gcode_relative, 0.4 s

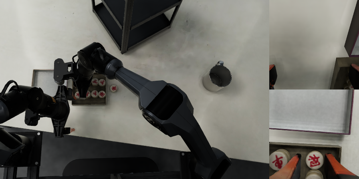R 247 152 24, -8 28 -96, 99 17 -3, 35. L 127 156 30, 6 -31 -95, 99 13 3, 100. Camera -2 0 858, 28 -6 -96, 11 -99 9

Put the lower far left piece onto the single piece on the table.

T1 G91 G1 X0.1 Y-0.3 Z-6.6 A0.0 B0.0 C0.0 S35.1
